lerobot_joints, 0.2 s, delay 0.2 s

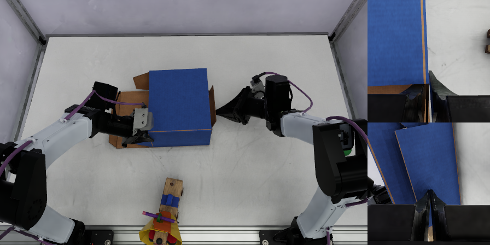R joints 8 108 52 17 -44 57, 384 -106 78, 44 77 -46, -19 -42 -89, 0. L joints -15 97 55 -27 56 65, 290 105 80, -1 -85 -53, -100 1 0, 3. Camera -25 -3 869, 42 1 -91, 0 -100 -1
{"right_j1.pos": 8.3, "right_j2.pos": 108.2, "right_j3.pos": 51.6, "right_j4.pos": 17.2, "right_j5.pos": -44.2, "right_j6.pos": 57.5, "right_grip.pos": 0, "left_j1.pos": -14.6, "left_j2.pos": 96.7, "left_j3.pos": 54.9, "left_j4.pos": -26.8, "left_j5.pos": 55.6, "left_j6.pos": 64.8, "left_grip.pos": 3}

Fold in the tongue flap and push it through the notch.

{"right_j1.pos": 9.2, "right_j2.pos": 107.8, "right_j3.pos": 50.5, "right_j4.pos": 16.1, "right_j5.pos": -45.3, "right_j6.pos": 58.2, "right_grip.pos": 0, "left_j1.pos": -14.8, "left_j2.pos": 96.9, "left_j3.pos": 55.1, "left_j4.pos": -27.4, "left_j5.pos": 55.6, "left_j6.pos": 64.0, "left_grip.pos": 0}
